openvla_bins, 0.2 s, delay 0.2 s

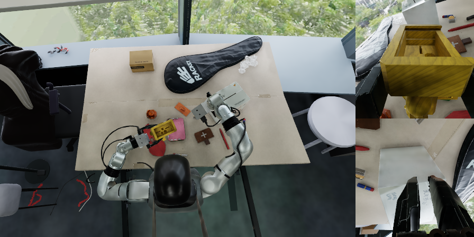R 152 -53 919, 4 10 99, -53 -84 10, 13. L -92 63 907, 86 -39 32, 39 92 5, 62. Camera 1039, 0 -33 -94

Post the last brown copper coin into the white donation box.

110 139 119 122 112 131 44 128 128 128 128 128 128 66
